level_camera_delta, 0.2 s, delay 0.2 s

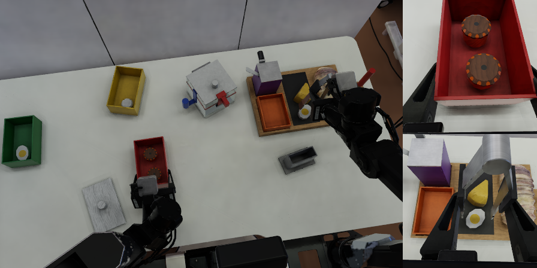R 302 747 370, -13 53 84, 99 -2 17, 46. L -130 881 184, -12 45 89, 99 -1 14, 82. Camera 922, 0 95 33, 100 0 0

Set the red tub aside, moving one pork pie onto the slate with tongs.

R500500500500500500497 L499464500500500500478
